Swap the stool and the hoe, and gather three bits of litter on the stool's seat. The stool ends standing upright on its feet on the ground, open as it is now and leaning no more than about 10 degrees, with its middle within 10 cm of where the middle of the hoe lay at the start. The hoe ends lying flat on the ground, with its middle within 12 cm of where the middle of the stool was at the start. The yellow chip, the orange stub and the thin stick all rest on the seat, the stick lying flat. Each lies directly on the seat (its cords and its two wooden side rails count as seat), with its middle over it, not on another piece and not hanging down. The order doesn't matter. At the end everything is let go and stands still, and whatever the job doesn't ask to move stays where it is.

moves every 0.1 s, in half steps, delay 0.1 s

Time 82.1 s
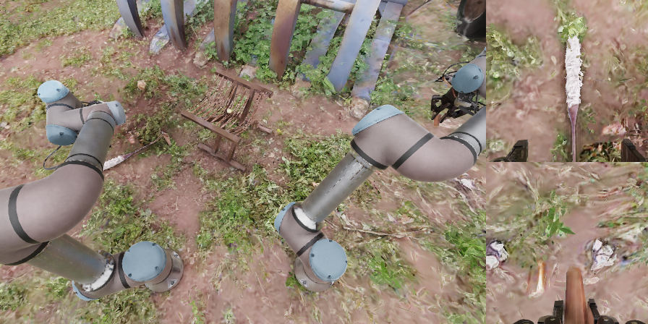C560 R691709420500600500413500549025 L353719406502599514449489585088

R298462661500452497490
R327464635500460497490
R276454655501450496490
R326464612501462496490
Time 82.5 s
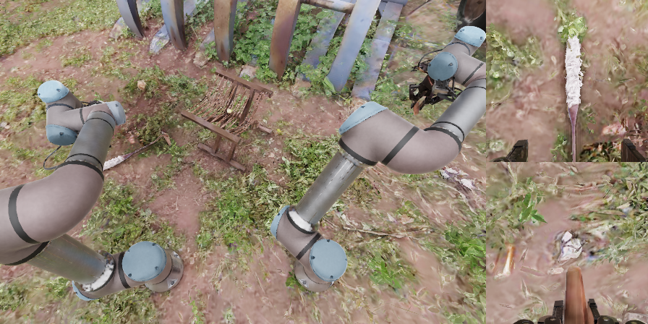C560 R672707436501600500406501534025 L353719406502599514449489585088

R264454635501452496490
R315462601501462496490
R237452623501448496490
R292462590501460496490
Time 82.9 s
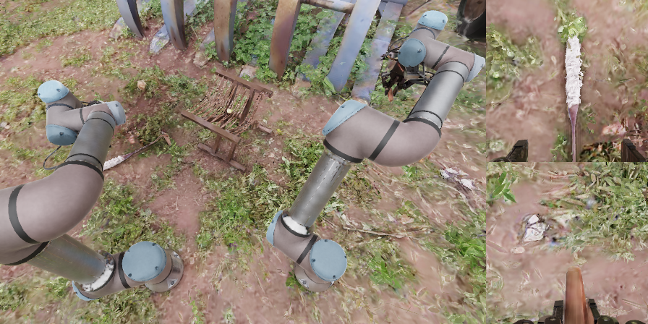C560 R647703452502600501401502517025 L353719406502599514449489585088

R210450604501444496490
R273460576501456496490
R189448580501442496490
R257458557501454496490
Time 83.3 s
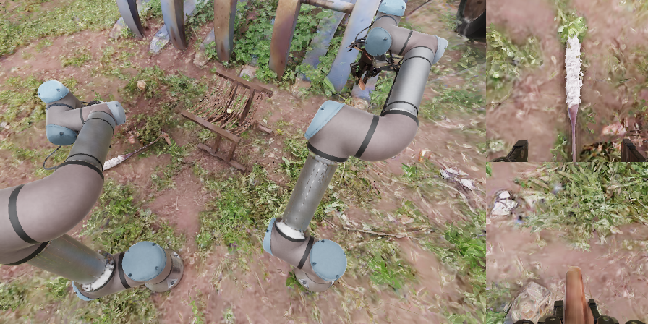C560 R617699464504600501400504497025 L353719406502599514449489585088

R176448554503440494490
R248458535503454497490
R171446522504440496490
R245456509503454497490
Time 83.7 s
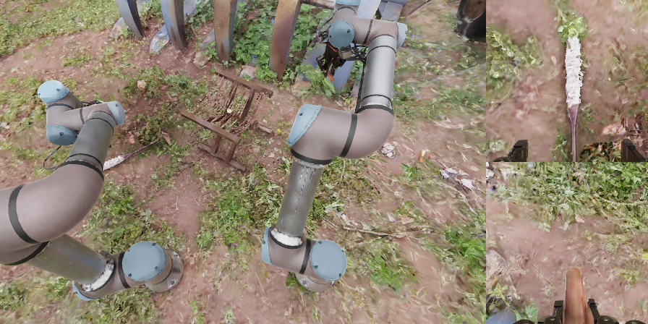C560 R583694471505600503403505475025 L353719406502599514449489585088

R175448490504442496490
R250458485503456497490
R187450460504444496490
R261458463503456497490
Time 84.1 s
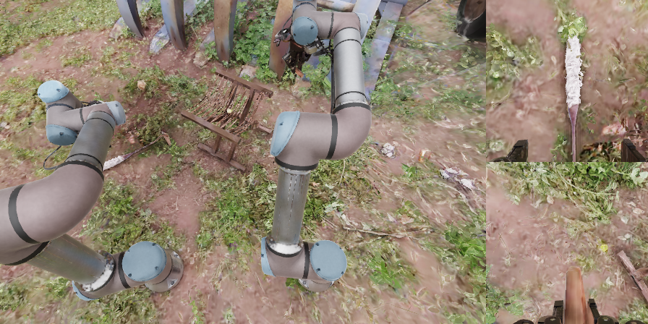C560 R548689472505600505411507455025 L353719406502599514449489585088

R208450436503446497490
R279460444503458497490
R237454419503450497490
R302464433503462497490
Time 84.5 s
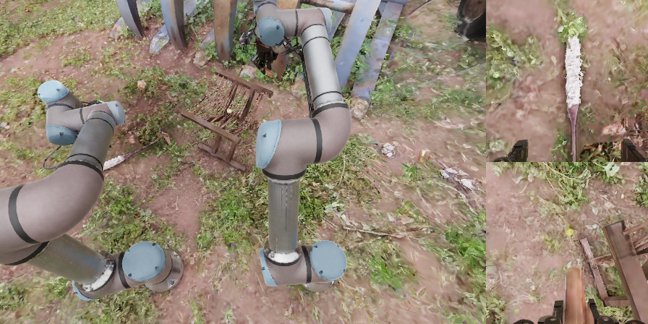C560 R517685466505600507422508438025 L353719406502599514449489585088

R269458409504456499490
R259456391504452499490
R307464407504462499490
R312464400504462499490
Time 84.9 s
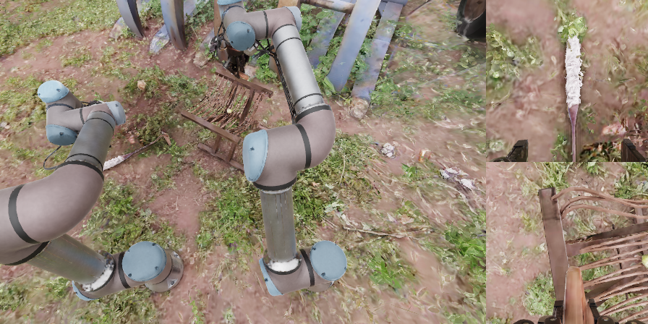C560 R489681456505599509435510425025 L353719406502599514449489585088

R341466407504466499490
R372472421503472500490
R412476444501480499490
R448482465500488500490
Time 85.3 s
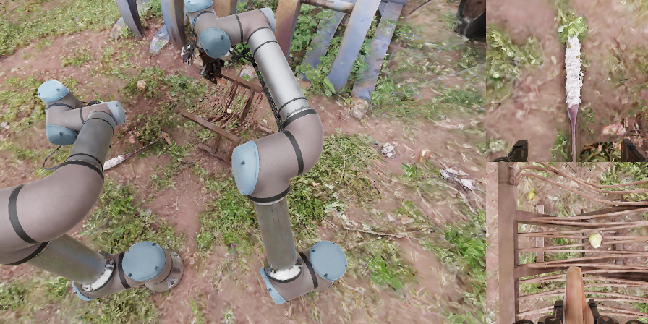C560 R469678446504599511446511416025 L353719406502599514449489585088

R473488482
R487492490
R494498494
R497498497
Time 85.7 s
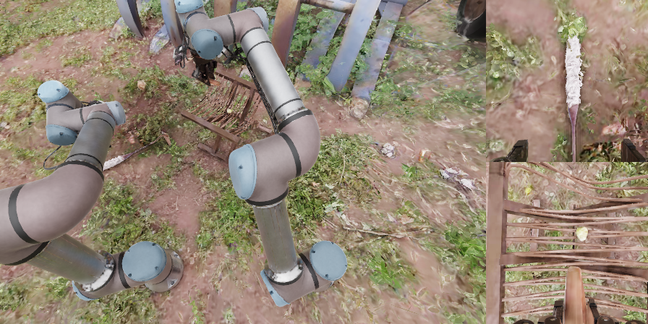C560 R464676442504599511449511414025 L353719406502599514449489585088

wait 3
R499514501
R497556506
R497608508
R499654504
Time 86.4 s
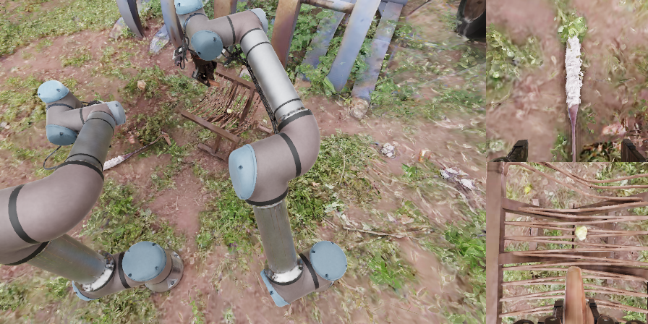C560 R464679443504599511450511414025 L353719406502599514449489585088

R501670499
R504652493
R506608491
R504566493
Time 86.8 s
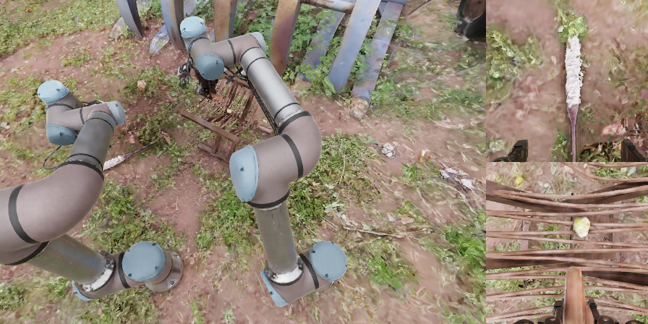C560 R464698443504599510450511414025 L353719406502599514449489585088

R503532494
R503514497
R503504497
hold
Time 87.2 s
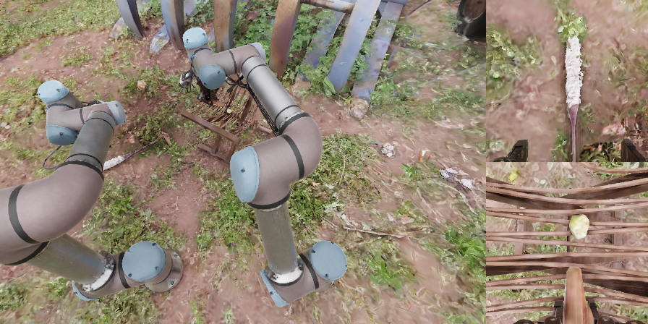C560 R464704442504599510450511414025 L353719406502599514449489585088

hold
R501496499
R501496499
R500496500
R501496501
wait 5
R500496500501502501516
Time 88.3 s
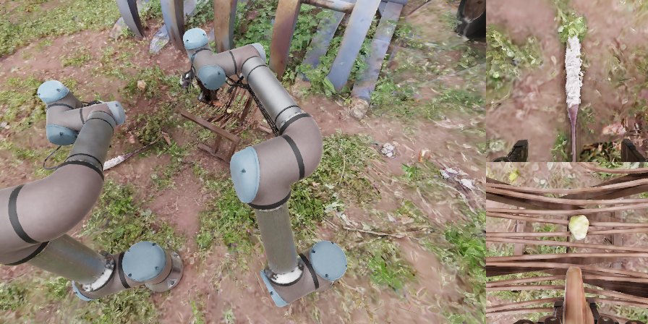C560 R464704442504599511450511414025 L353719406502599514449489585088

R500496500501502501516
R500496500501502501516
R501496499500500500516
R501498499500500500515
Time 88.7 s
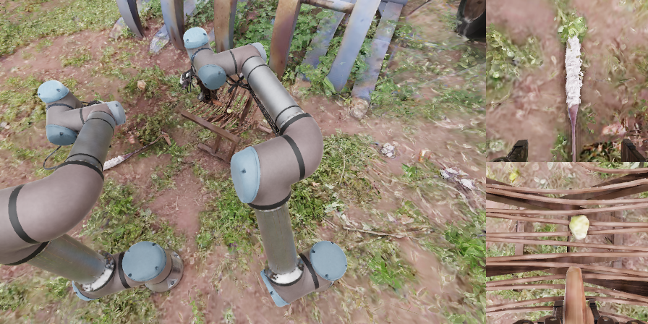C560 R464703442503599511449511415033 L353719406502599514449489585088

hold
R501476499
R501454499
R517418489
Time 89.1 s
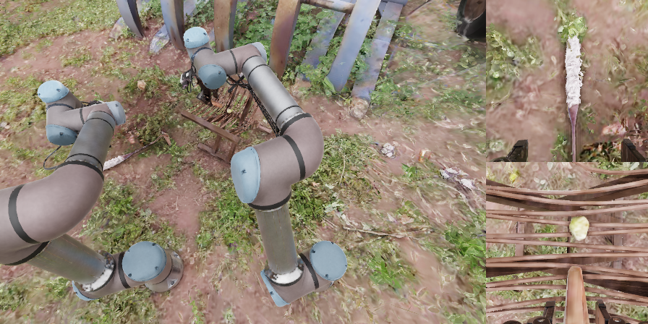C560 R464702442503599511449511415041 L353719406502599514449489585088

R532390479
R552370467
R563356459
R573350454
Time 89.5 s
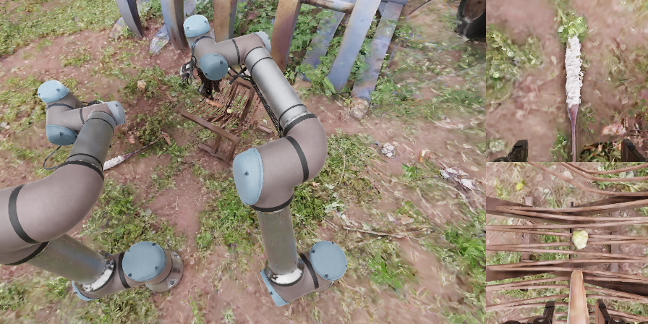C560 R468691440503599511449511415041 L353719406502599514449489585088

R576346452
R580346450
R580346450
R575358453
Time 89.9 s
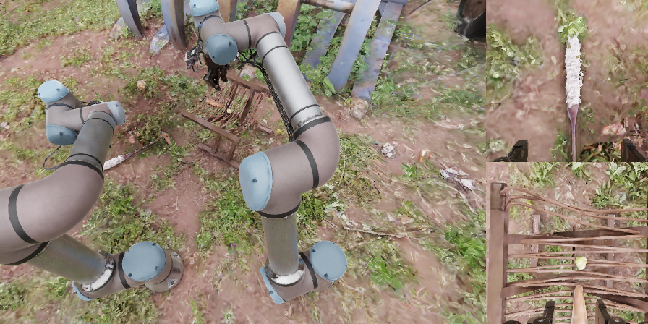C560 R477672435503599511449511415041 L353719406502599514449489585088

R568370457
R548406469
R532440479
R517466489
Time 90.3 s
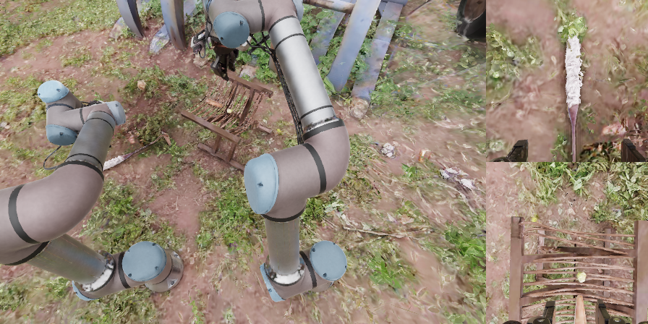C560 R485657430503599511449511415041 L353719406502599514449489585088

R507484493
R503492497
R501496499
hold
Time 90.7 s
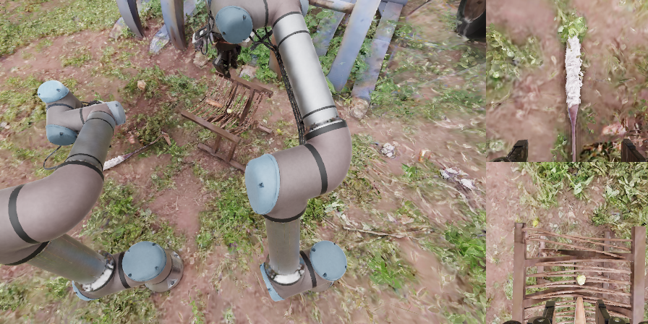C560 R486654429503599511449511415041 L353719406502599514449489585088

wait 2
R508500503500502500500
R534502508500508500500
R572502518500518500500
R623504526499532501500
R675506533499546501500
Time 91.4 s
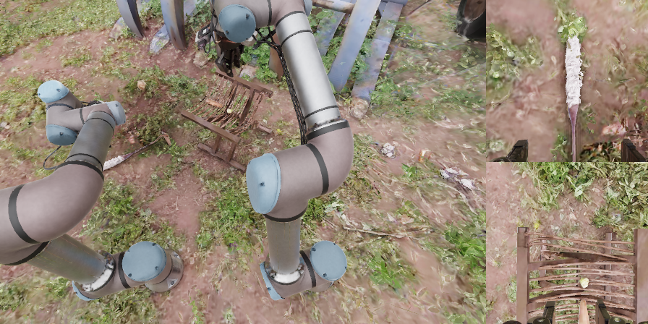C560 R490653430504599511447511416041 L353719406502599514449489585088

R726508533497560503500
R774510524497572503500
R724508516497558503500
R753510500499568504500
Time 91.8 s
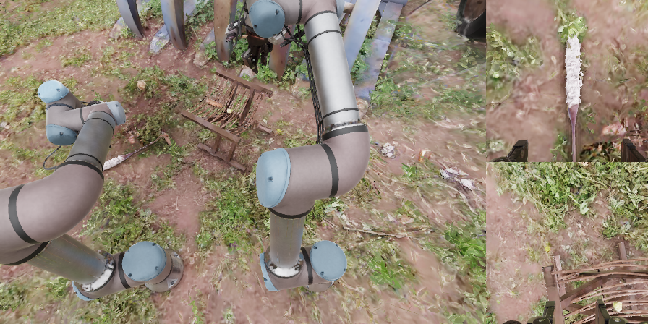C560 R515654434505599509429510430041 L353719406502599514449489585088

R780514479499576504500
R728512478499562504500
R764516455499574504500
R790520427499584504500
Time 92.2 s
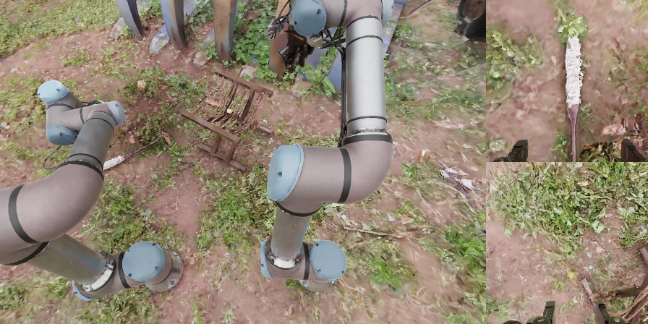C560 R542655433506600507414509450041 L353719406502599514449489585088

R735518434499570504500
R763522403499582504500
R689518423500560503500
R722524390499574504500
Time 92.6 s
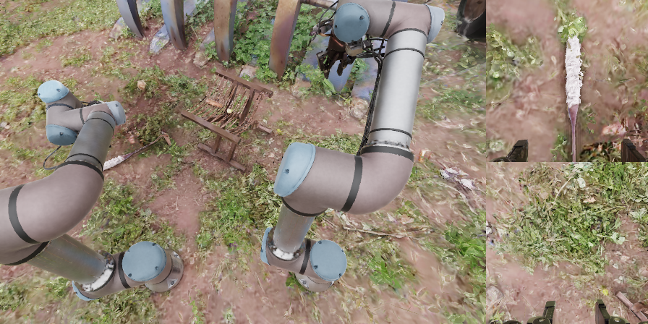C560 R577657425506600505402507483041 L353719406502599514449489585088

R744530353499588504500
R699526373499572504500
R714532338499584504500
R713538308500592506500
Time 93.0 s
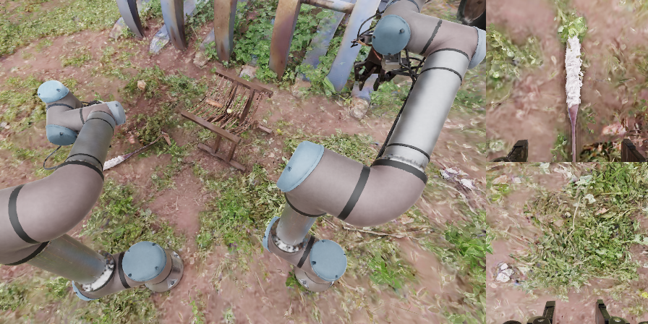C560 R604660410505600503401505514041 L353719406502599514449489585088

R665532342500576503500
R666538313501584504500
R656542294501590504500
R618536333501572504500
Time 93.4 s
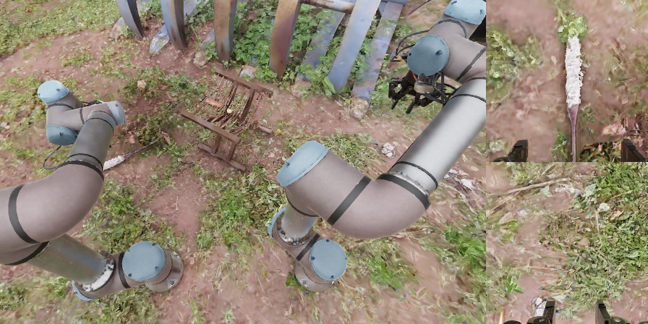C560 R626663390504600501412503547041 L353719406502599514449489585088

R614540311501578504500
R601544302501582504500
R593550285501588504500
R578552282501590504500
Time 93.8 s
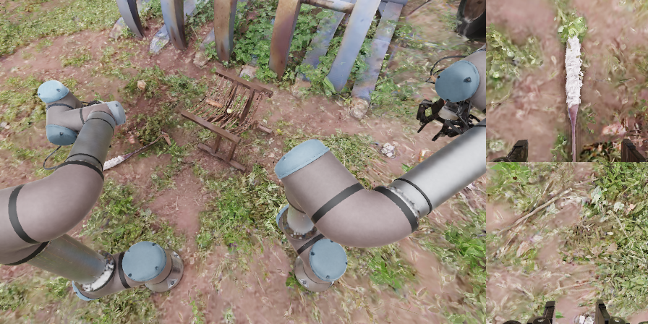C560 R641668367503600500432502574041 L353719406502599514449489585088

R560552292501586504500
R542548313501578504500
R528544342501566504500
R517536373500554503500
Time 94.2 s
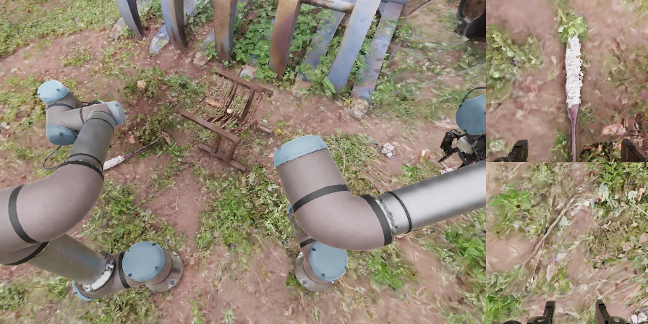C560 R649673344502600500459500591041 L353719406502599514449489585088

R511528409500538503500
R505518443500524503500
R501512467500514500500
R501508484500508500500
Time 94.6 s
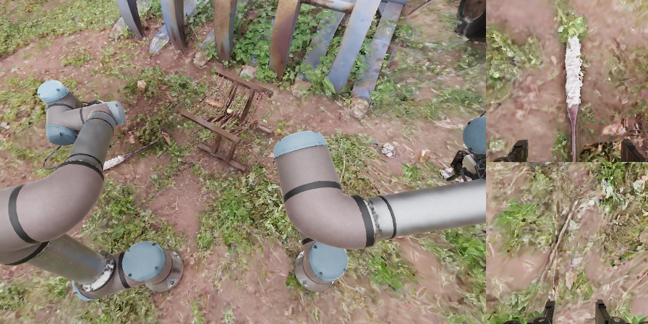C560 R651677329500600500480500598041 L353719406502599514449489585088

R500506492
R500504497
hold
hold
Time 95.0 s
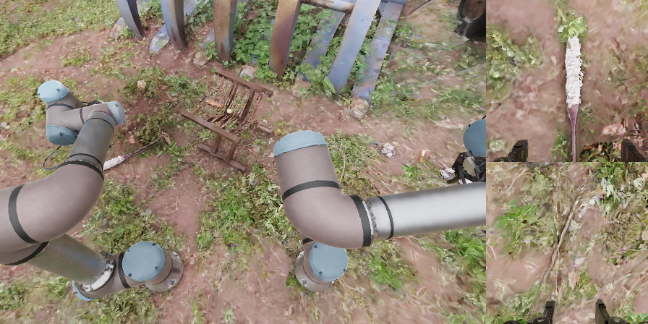C560 R651677328501600500482500598041 L353719406502599514449489585088

hold
R501512499
R508536497500504500500
R516572493497508500500
R520616489496514499500
R520660483494520497500
R514698477494524497500
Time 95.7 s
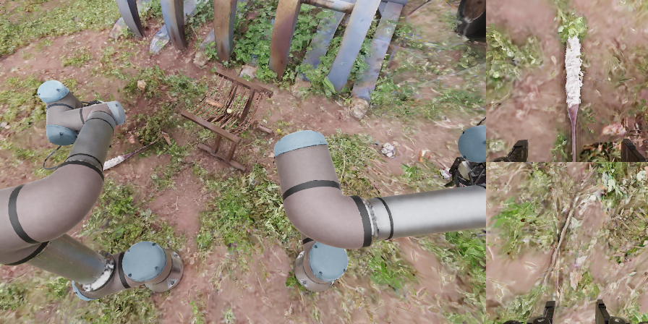C560 R653685327501600500485501599041 L353719406502599514449489585088

R500728472493528496500
R481748468493530496500
R459756465493532496500
R460696472494526497500
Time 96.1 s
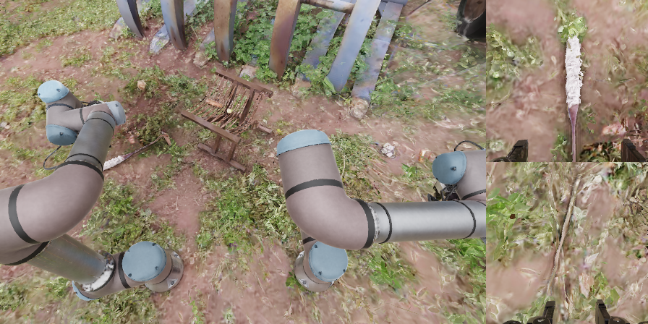C560 R653710324503600497497503600041 L353719406502599514449489585088

R443690472494526497500
R432680472493526496500
R419676471493526496500
R412664472493524496500
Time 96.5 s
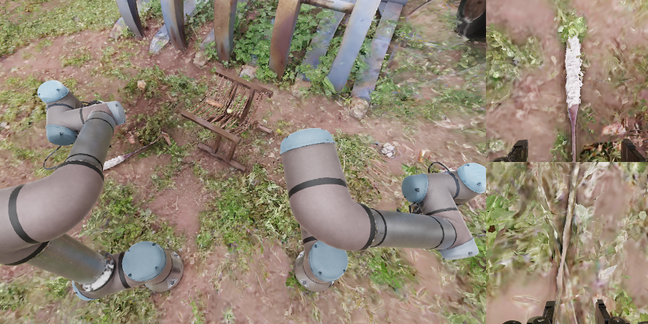C560 R647735321504600494508506600041 L353719406502599514449489585088

R415638475494520497500
R432602480497516497500
R452566486499510499500
R472538492499506499500
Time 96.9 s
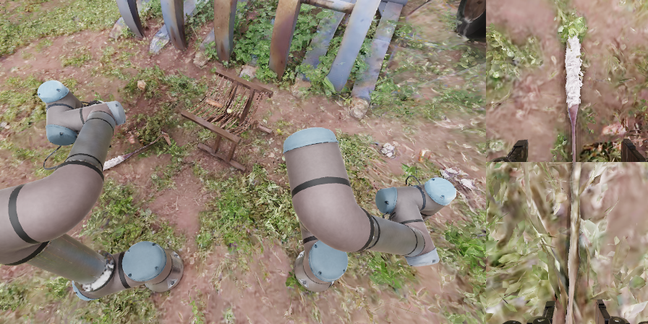C560 R638752318505600491517508598041 L353719406502599514449489585088

R484520496
R492510497
R496506499
R497504500
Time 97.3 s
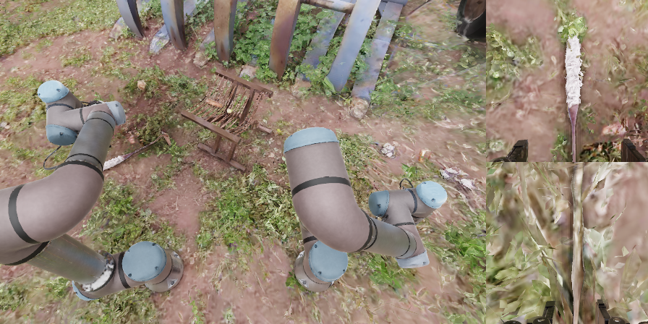C560 R635755317505599491519508598041 L353719406502599514449489585088

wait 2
R497504500
R497506500
R496506501
R496506501
R496506501
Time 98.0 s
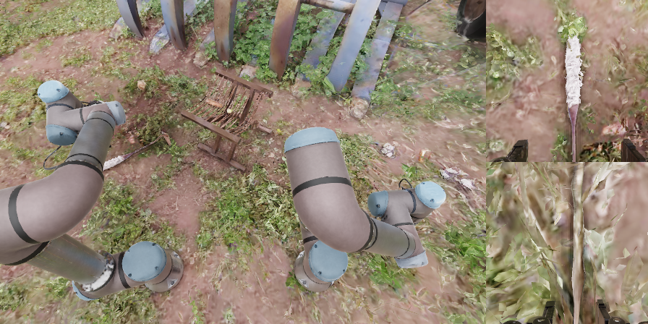C560 R635756317505599491519508598041 L353719406502599514449489585088

R496506501
R496506501
R496506501
R496508501
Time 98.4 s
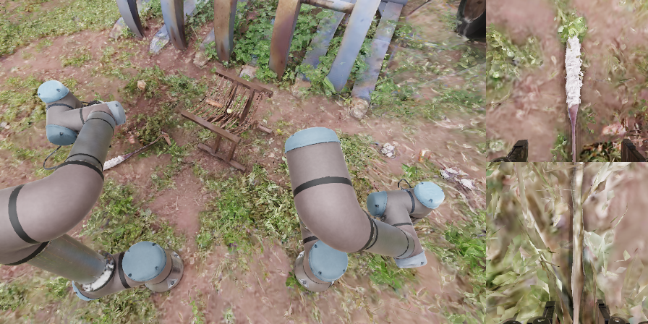C560 R634757317505599491519508598041 L353719406502599514449489585088

R494508503
R493508501
R493506501
R494506500
